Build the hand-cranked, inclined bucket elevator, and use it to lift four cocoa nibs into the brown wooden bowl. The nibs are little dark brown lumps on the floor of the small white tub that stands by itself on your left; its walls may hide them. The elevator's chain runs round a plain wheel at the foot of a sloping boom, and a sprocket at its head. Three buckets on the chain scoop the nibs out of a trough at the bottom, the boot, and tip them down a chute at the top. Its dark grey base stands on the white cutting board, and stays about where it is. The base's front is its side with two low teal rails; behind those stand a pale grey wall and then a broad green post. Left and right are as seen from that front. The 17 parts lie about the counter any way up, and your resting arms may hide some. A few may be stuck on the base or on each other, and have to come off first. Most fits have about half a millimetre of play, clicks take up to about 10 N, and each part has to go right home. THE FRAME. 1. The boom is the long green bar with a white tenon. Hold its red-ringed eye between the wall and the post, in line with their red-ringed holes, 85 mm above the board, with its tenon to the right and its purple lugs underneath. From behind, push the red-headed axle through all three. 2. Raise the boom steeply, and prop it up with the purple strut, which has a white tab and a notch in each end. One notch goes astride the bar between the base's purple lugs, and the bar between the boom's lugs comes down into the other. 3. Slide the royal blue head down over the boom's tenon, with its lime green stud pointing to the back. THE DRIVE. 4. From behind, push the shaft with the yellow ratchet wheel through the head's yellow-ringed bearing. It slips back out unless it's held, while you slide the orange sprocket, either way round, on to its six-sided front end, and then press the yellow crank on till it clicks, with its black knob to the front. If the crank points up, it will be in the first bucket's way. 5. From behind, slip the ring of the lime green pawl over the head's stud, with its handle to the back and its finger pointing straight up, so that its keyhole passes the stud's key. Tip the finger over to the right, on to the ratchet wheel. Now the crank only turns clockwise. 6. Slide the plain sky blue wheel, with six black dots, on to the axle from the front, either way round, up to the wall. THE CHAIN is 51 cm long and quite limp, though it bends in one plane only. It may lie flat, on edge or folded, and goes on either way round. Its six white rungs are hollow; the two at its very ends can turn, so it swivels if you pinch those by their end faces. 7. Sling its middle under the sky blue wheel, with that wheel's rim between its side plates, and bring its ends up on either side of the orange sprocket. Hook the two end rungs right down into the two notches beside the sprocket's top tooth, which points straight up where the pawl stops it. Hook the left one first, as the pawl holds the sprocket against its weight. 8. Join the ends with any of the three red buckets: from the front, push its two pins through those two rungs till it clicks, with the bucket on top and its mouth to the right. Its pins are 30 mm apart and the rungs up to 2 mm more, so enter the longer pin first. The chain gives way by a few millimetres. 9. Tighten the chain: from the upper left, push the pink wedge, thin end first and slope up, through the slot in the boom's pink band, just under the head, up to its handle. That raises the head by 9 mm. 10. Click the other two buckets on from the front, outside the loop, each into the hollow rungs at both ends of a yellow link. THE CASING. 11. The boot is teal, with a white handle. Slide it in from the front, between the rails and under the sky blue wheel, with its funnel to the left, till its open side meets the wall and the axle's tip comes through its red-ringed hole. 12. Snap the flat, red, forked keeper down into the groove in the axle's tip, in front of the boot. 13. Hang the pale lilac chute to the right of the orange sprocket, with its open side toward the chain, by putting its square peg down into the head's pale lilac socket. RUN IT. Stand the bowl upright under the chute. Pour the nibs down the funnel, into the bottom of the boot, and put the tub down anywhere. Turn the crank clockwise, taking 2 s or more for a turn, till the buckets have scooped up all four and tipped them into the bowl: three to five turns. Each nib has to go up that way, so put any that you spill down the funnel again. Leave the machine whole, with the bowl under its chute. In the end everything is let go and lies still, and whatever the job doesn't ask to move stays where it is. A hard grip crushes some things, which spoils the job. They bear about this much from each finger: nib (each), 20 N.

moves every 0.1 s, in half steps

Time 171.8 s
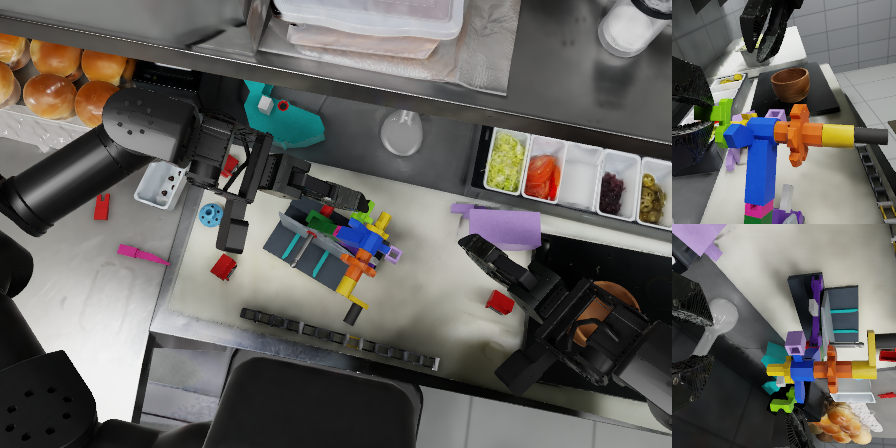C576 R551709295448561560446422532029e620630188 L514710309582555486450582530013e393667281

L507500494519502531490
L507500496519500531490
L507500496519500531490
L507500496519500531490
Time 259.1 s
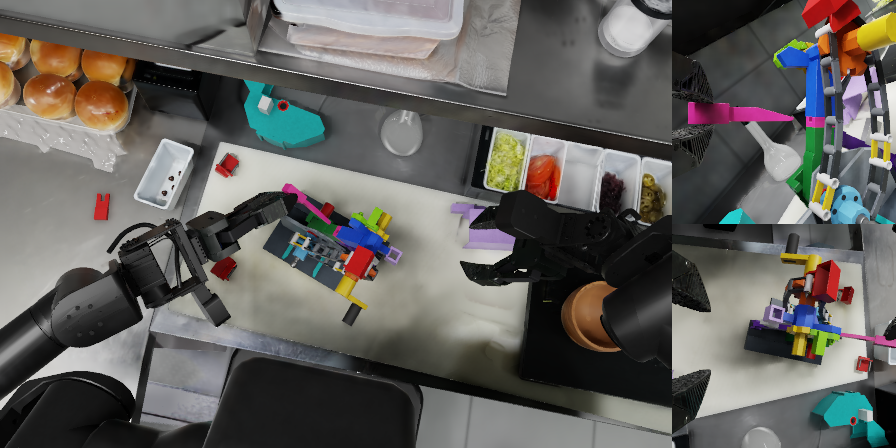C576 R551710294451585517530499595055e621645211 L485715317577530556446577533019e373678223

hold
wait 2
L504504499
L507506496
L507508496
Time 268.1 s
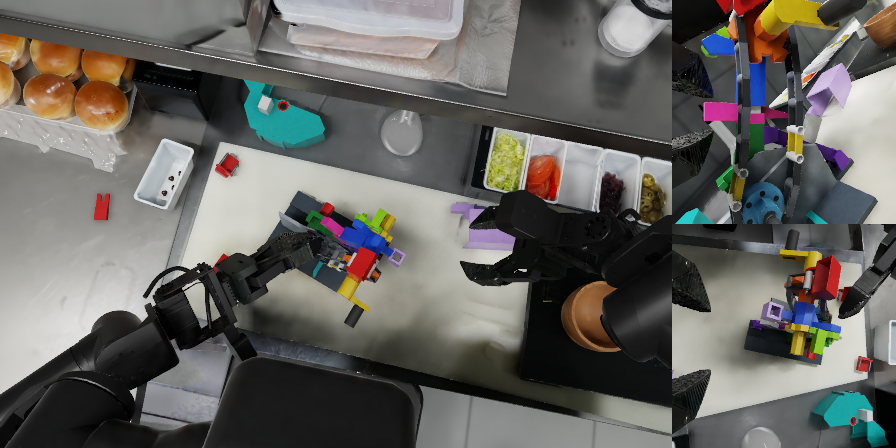C576 R551710294451585517530499595055e621645211 L494728302577531556445576534032e379685214

L497498497500500500513
L500498498500500500513
L500500500500500498510
hold
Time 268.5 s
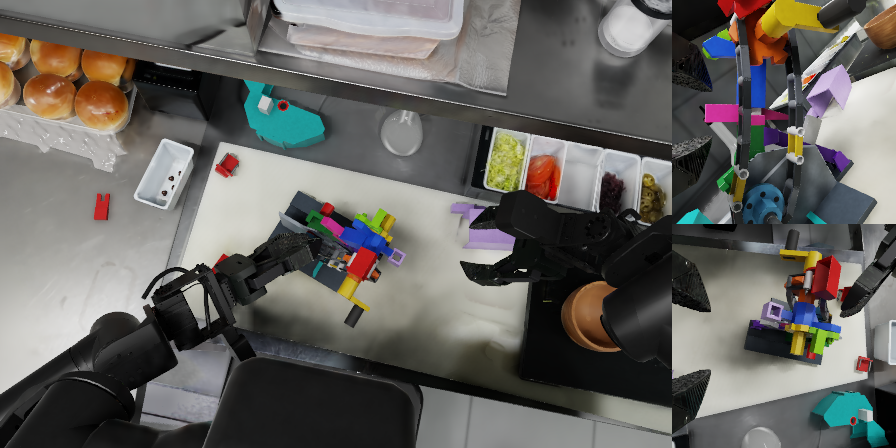C576 R551710294451585517530499595055e621645211 L494728302577531556445577534043e378684214

hold
hold
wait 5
L491504496499500506500e493492497
L464518485499504523500e480472494
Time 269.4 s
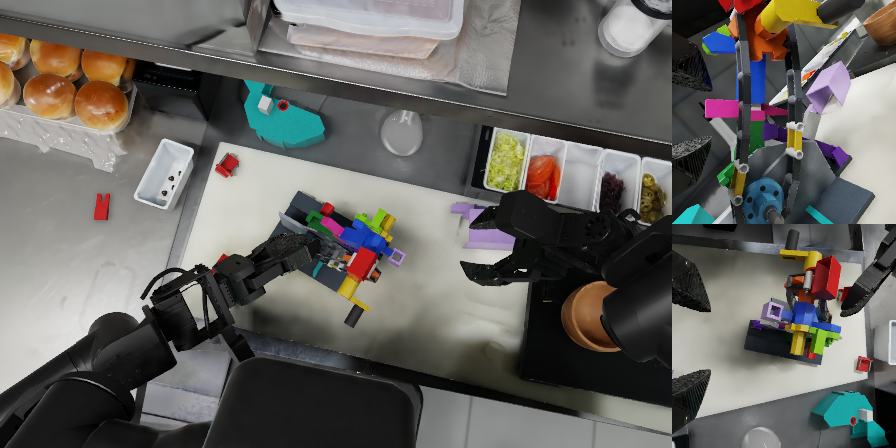C576 R551710294451585517530499595055e621645211 L492729301576534555442575533044e377682213

L434530472498510539500e463446492
L412534462501514551500e456428493
L410530456502516555500e457424499
L425520459503516549500e464434506
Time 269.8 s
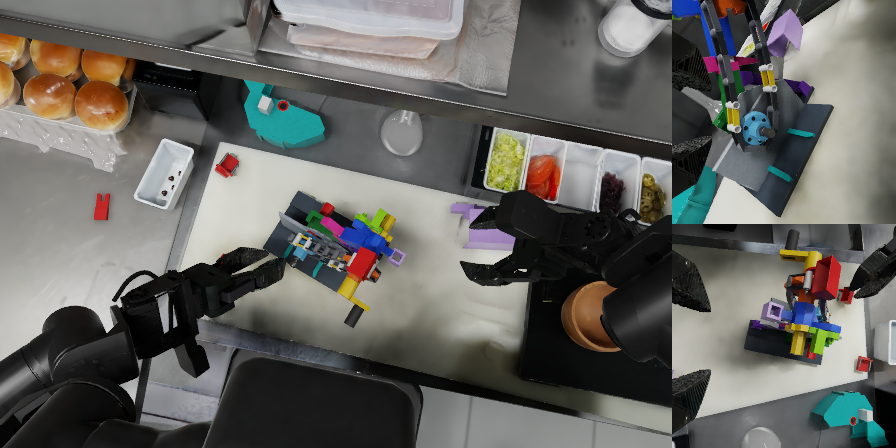C576 R551710294451585517530499595055e621645211 L475736294564559549424551539044e370671212

L453510474503514532500e477456507
L481502488501508514500e491480504
L495500497
hold
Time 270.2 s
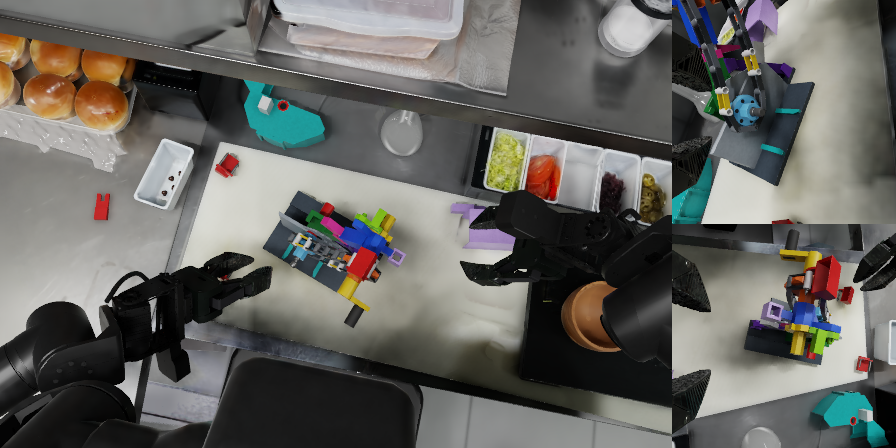C576 R551710294451585517530499595055e621645211 L471737292560565546421543543044e367666214

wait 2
L469534488500506518500e495492507
L389600471496518558500e485472526
L315634467495526587500e479460544
L329598485498522574500e482464541
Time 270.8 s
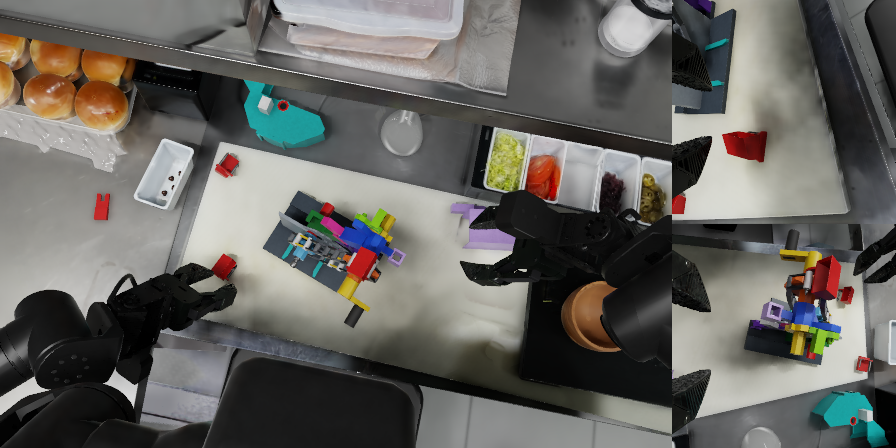C576 R551710294451585517530499595055e621645211 L446755287534586539416509553044e365662218

L418538498501510533500e492482520
L482508500499502506500
hold
hold
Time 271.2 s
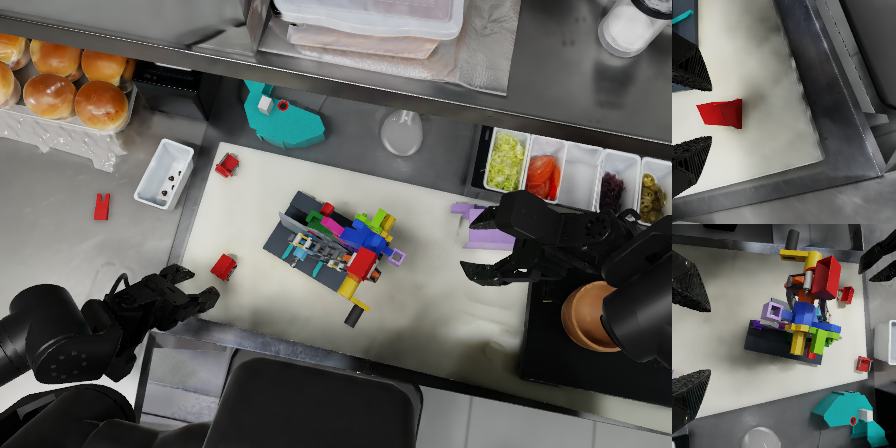C576 R551710294451585517530499595055e621645211 L440758286527589538417502555044e364660221

hold
hold
L507524513
L515550523500502498500
L520558524
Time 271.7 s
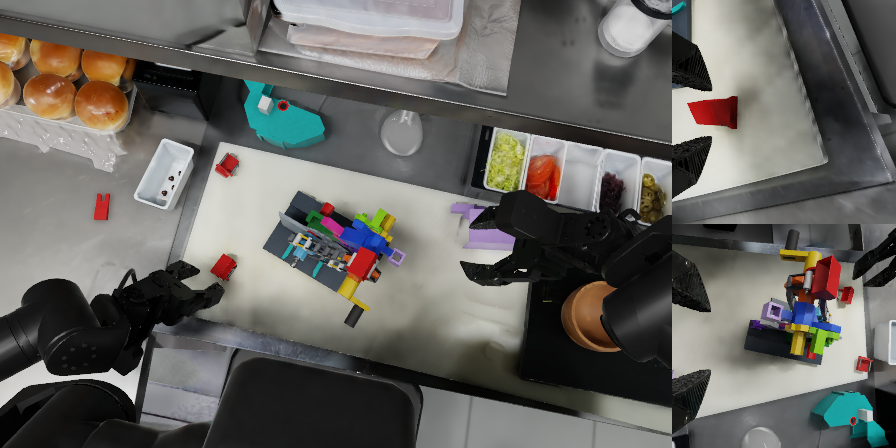C576 R551710294451585517530499595055e621645211 L441764289528588537417503556044e365662226

L517550523
L514528515
L508512508
L505508503
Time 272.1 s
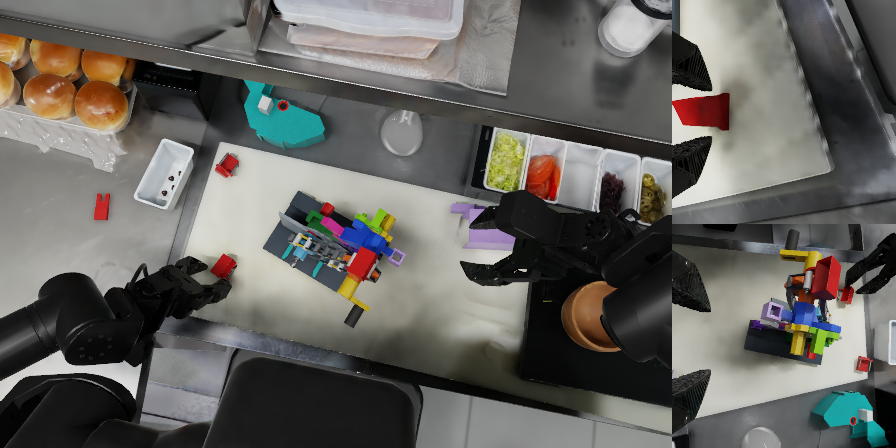C576 R551710294451585517530499595055e621645211 L443770292528588537417503556044e367667229

L504506501498500498472
L504502499498500498472
L502500500500500500477
L500502498500500500489
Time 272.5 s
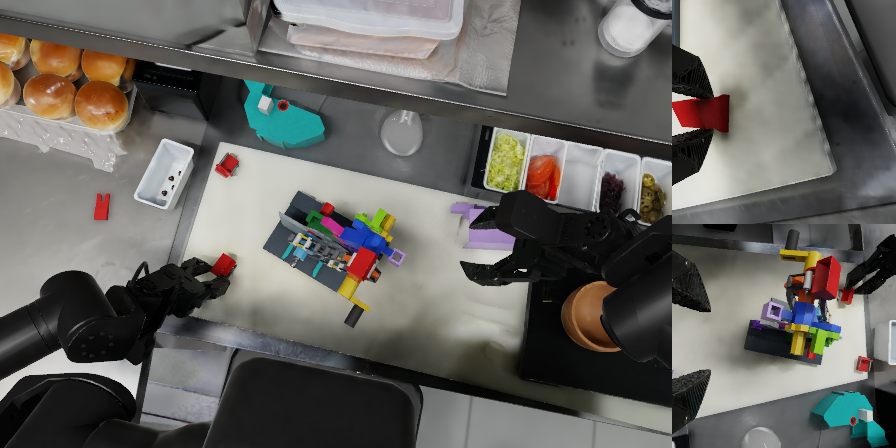C576 R551710294451585517530499595055e621645211 L444770292529588537417503556028e367668229

L500502498500500500489
L500502498500500500489
L500466498
L500432498
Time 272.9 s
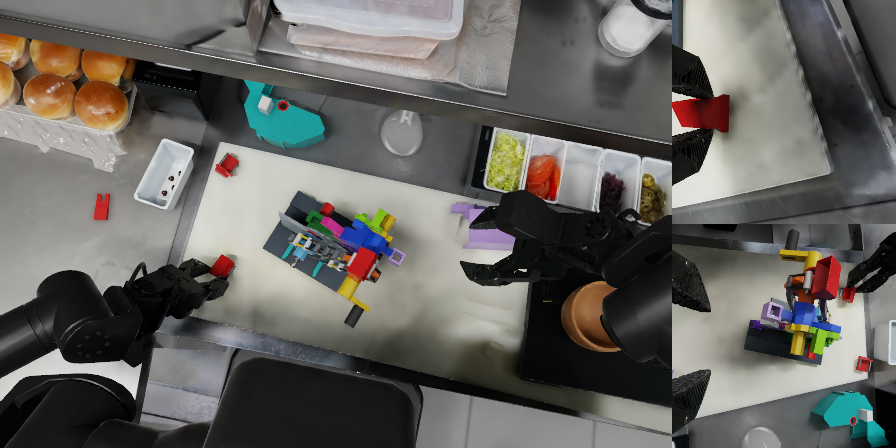C576 R551710294451585517530499595055e621645211 L444766292528589536417504555028e366666229

L503446503
L500482500
hold
L502496502
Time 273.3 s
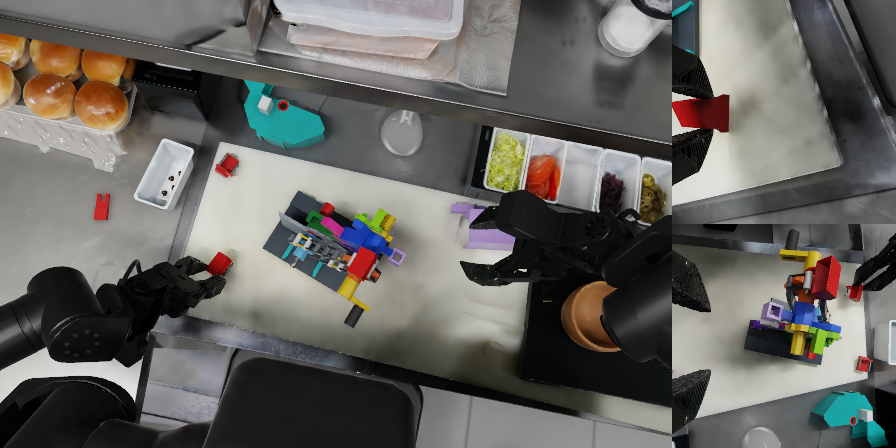C576 R551710294451585517530499595055e621645211 L443762292528589537417503556028e365662230

L505496503
L504496501
hold
hold
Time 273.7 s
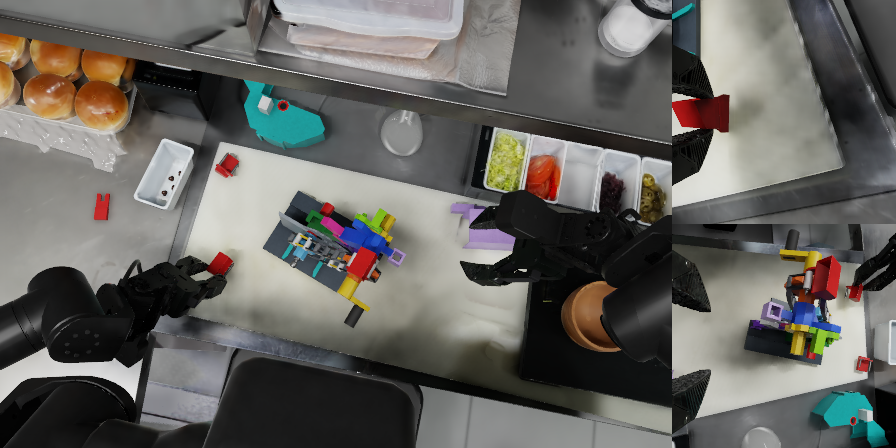C576 R551710294451585517530499595055e621645211 L444762292529589537417503556028e365662230

hold
hold
L510498500497498495490e502506498
L541488493485492479490e507518494
L582470490472488459490e513536493
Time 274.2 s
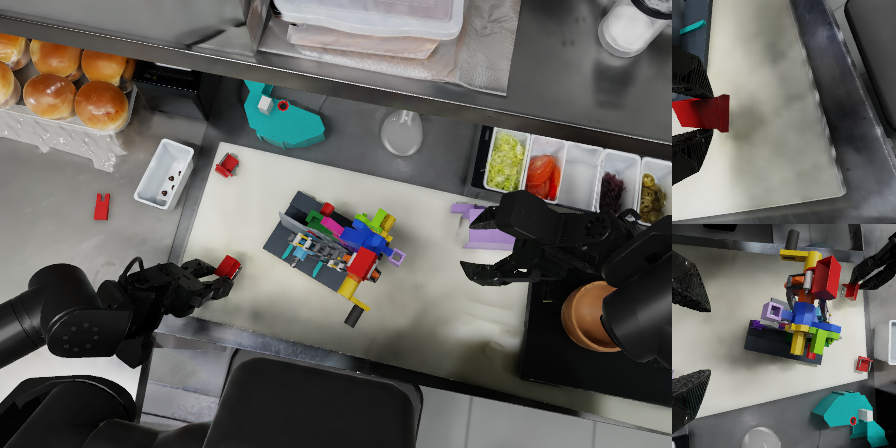C576 R551710294451585517530499595055e621645211 L450760289537588530417518553028e366665229

L615442499469486445490e519548494
L627416509472488441490e522550499
L613408512477492444490e523544501
L572430513487496462490e517530502
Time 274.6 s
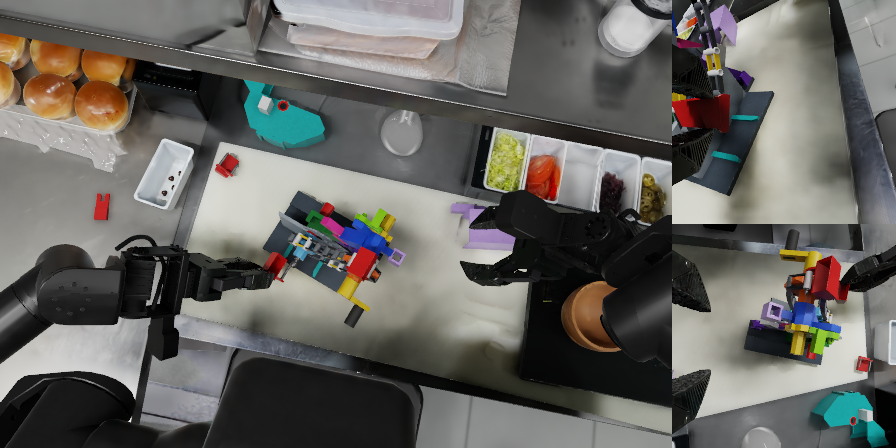C576 R551710294451585517530499595055e621645211 L474744289567572518429557540028e369673229

L529470510497498484490e508514500
L505494505
hold
hold
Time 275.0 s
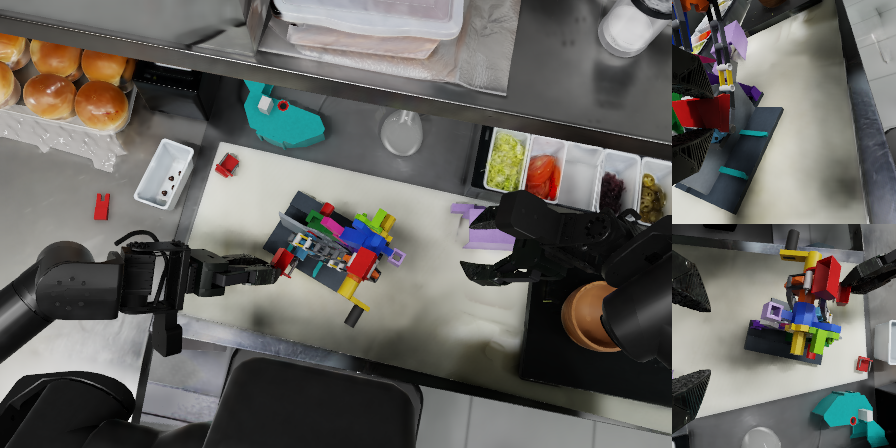C576 R551710294451585517530499595055e621645211 L476742290570569517431561539028e370674229

hold
L503502505
L506500509
L506500509
L506500509
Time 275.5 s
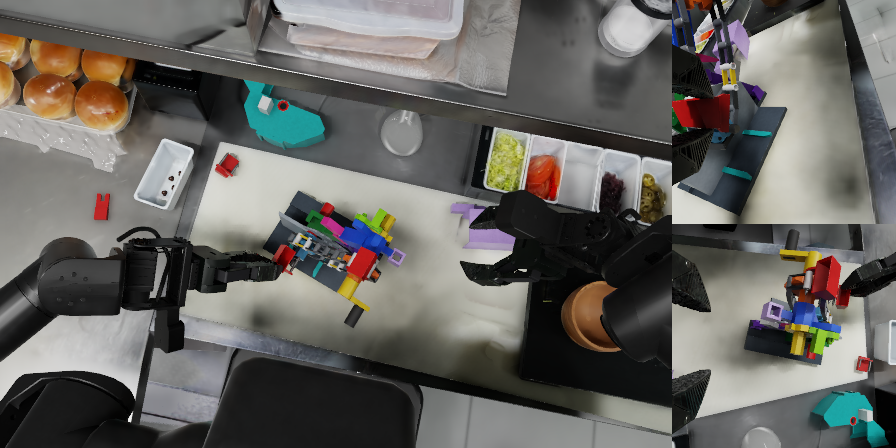C576 R551710294451585517530499595055e621645211 L476742291570569518431560539028e371675231

L506502509
L506500509
L506500507
L505500503
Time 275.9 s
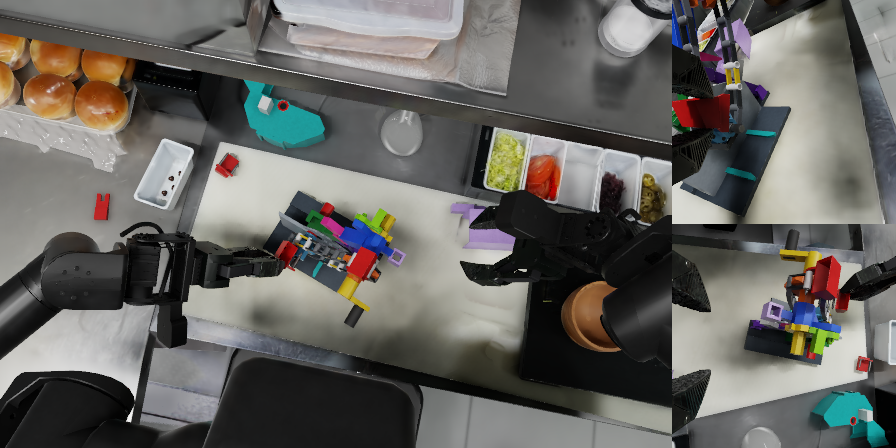C576 R551710294451585517530499595055e621645211 L477742293570569518431560540028e371676232

hold
hold
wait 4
L500502502501498504490
L500502502504496507490
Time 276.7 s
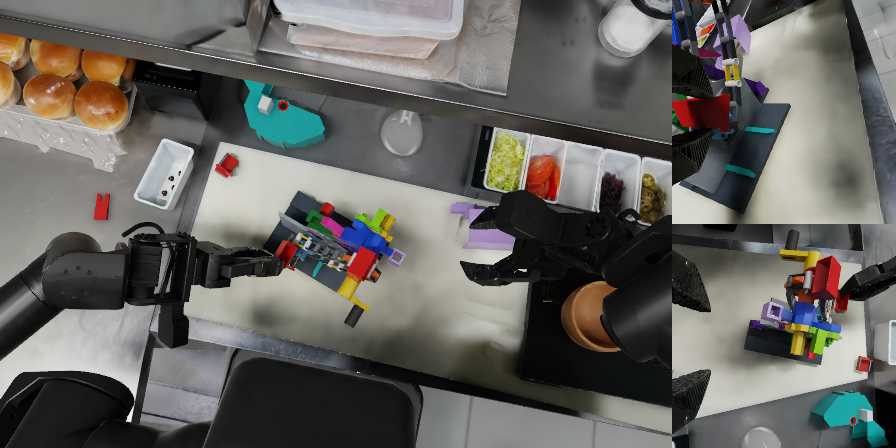C576 R551710294451585517530499595055e621645211 L477742293569570519429559539028e372677233

L508498507
L508500510
L508500517
L506498517
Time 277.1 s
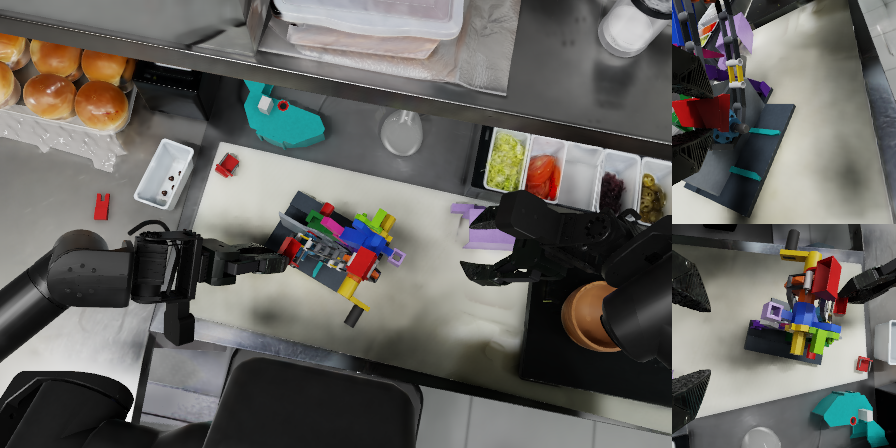C576 R551710294451585517530499595055e621645211 L479742295568571519429558539027e373678234

L503498512
L500498510
L500498510502498500490
L500498510
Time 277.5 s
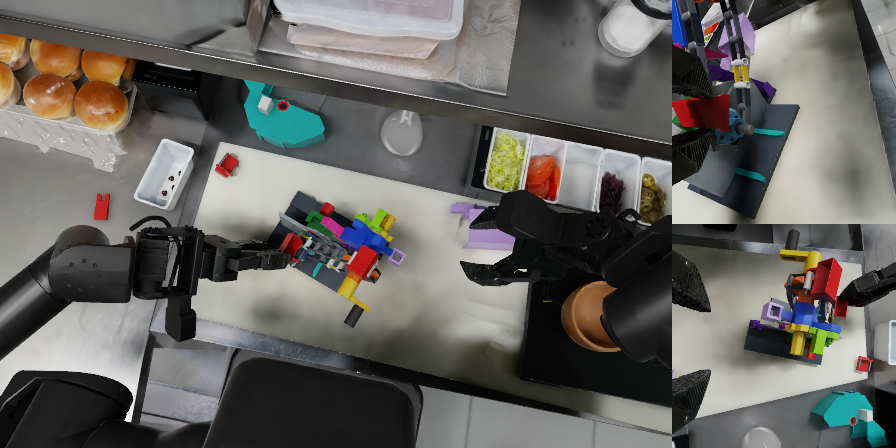C576 R551710294451585517530499595055e621645211 L480742296568570520429558539027e373679235

L500500510
L500500510
L502502510
L504502509
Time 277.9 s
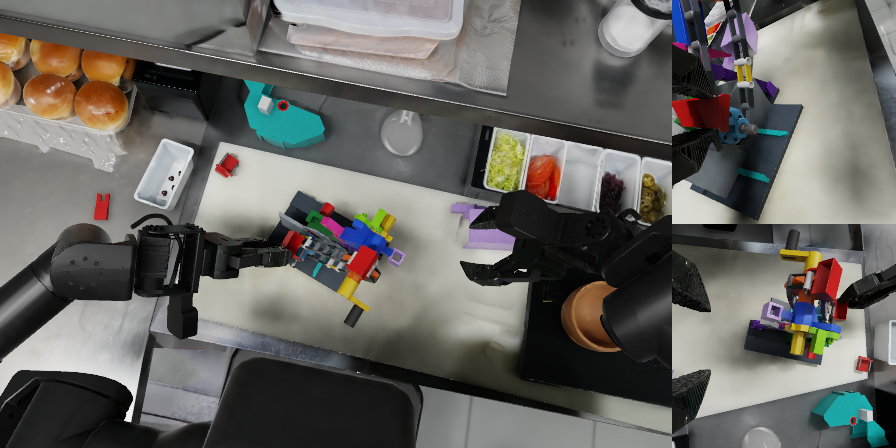C576 R551710294451585517530499595055e621645211 L480742298569570520429558539027e374679236

L506502509498500502490
L504502507
L500500508
L499500504
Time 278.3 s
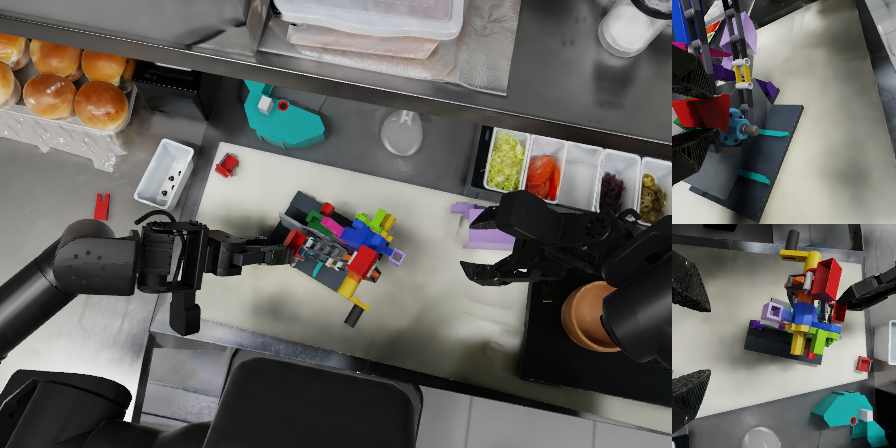C576 R551710294451585517530499595055e621645211 L481742298568571519429558539027e375680238

L497500503
L497500503
L498502502
L498500502
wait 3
L504500509502500500490
L508500517502498500490
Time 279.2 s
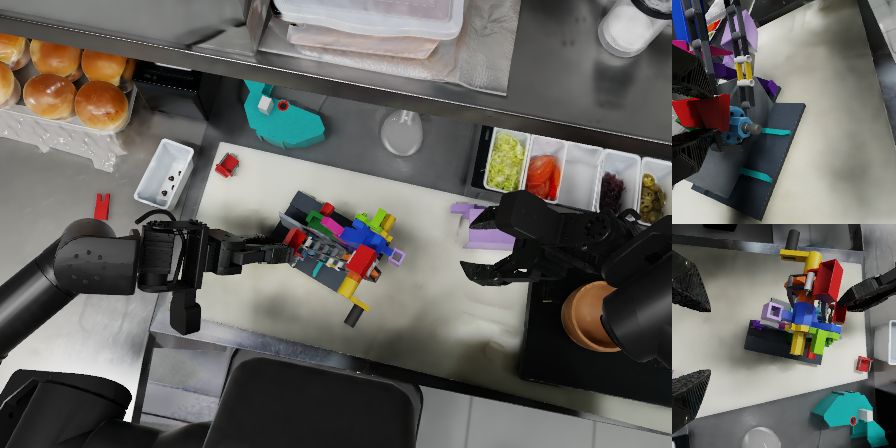C576 R551710294451585517530499595055e621645211 L481742300568571520428558539027e375681238

L507500515
L507500511502498498490
L507500511
L507500511
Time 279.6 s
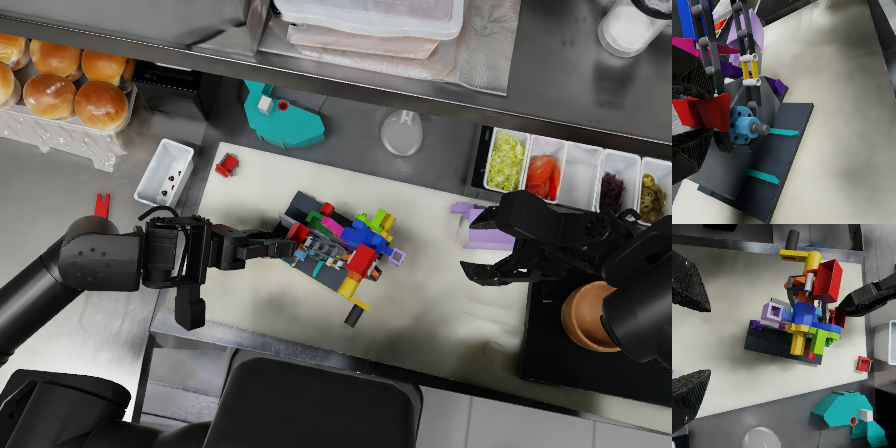C576 R551710294451585517530499595055e621645211 L482742302568570522428558539027e376682239

L506498507
L504498507
L504498509
L505498511
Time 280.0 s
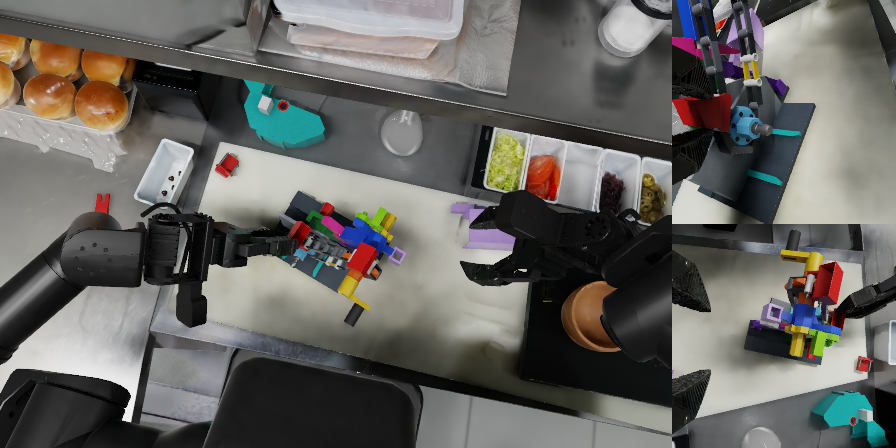C576 R551710294451585517530499595055e621645211 L483742303568570521428558539027e377683240

L504498509
L502498508
L502498508
L502498508
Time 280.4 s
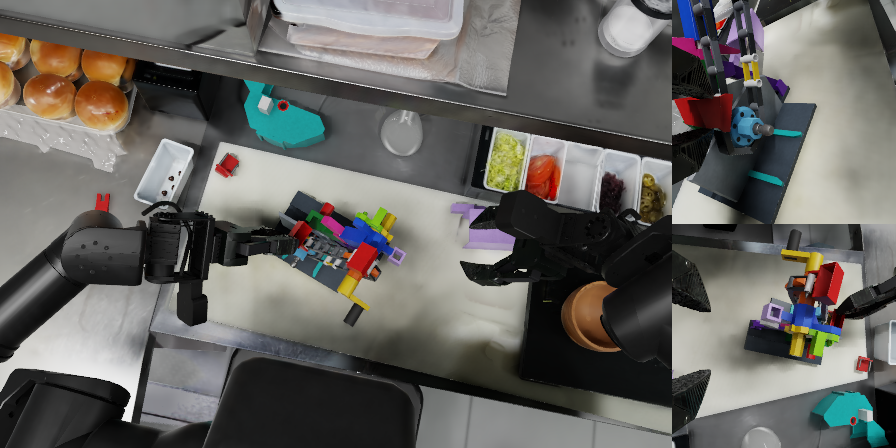C576 R551710294451585517530499595055e621645211 L483742303568570521428558539027e377683240

L501498506
L501498506
L501498506
L501498506
L501498506
L501498506
L501498506
L501498506
L501498506
L500498502
L498500498
L497500495
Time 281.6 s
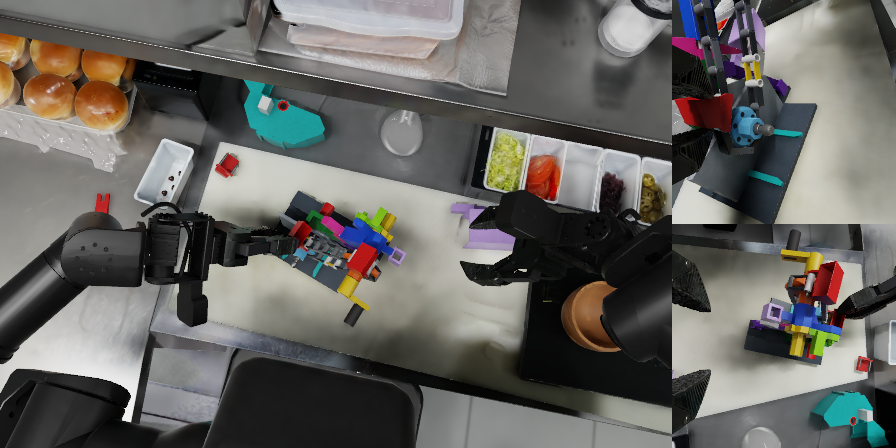C576 R551710294451585517530499595055e621645211 L483742303568570521428558539027e377683240

L496502493
L496502491
L496502491
L499502494
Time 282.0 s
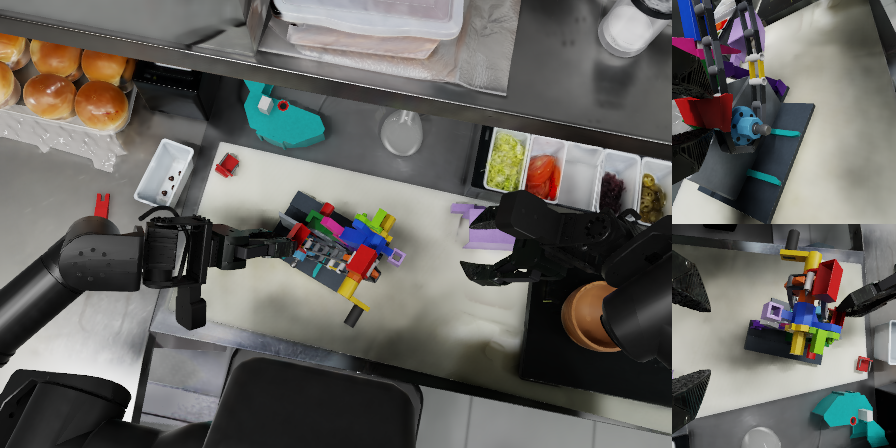C576 R551710294451585517530499595055e621645211 L482742302568570522428558539027e376682238

hold
hold
hold
L500502498500500500515
L500500498500500500515
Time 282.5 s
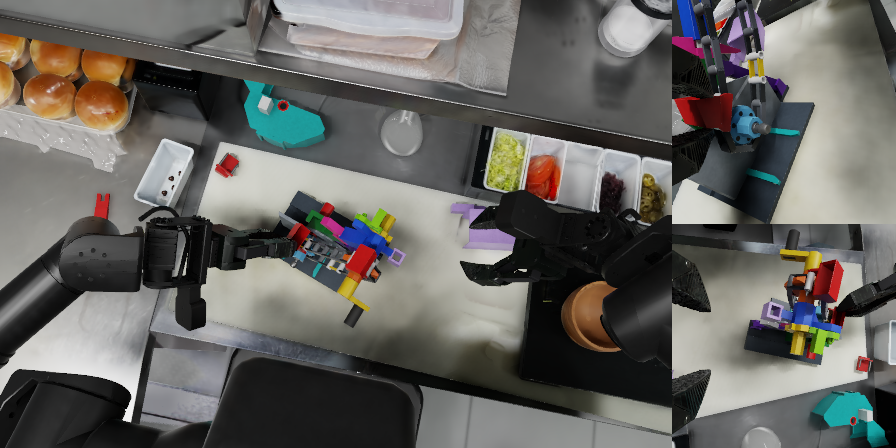C576 R551710294451585517530499595055e621645211 L482742302568570522428558539032e376682238

L502500498500500500513
L502500500500500500506
hold
hold
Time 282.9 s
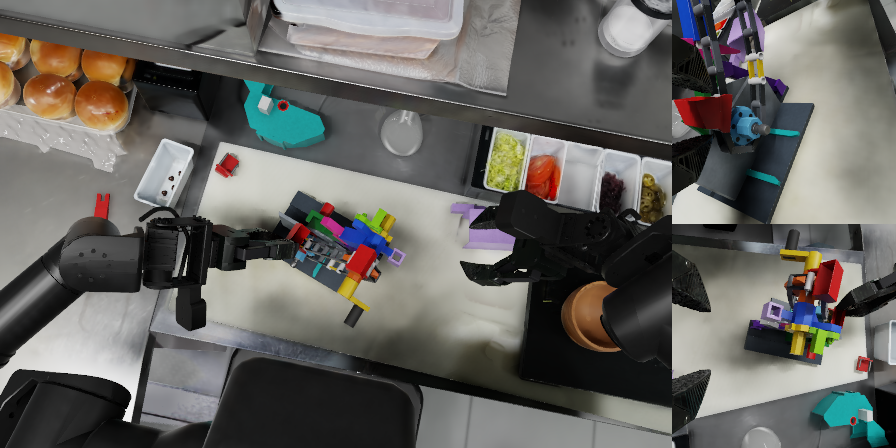C576 R551710294451585517530499595055e621645211 L482742302568570522428558539041e376681238

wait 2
L475476491
L451450484
L461466492
L485492495
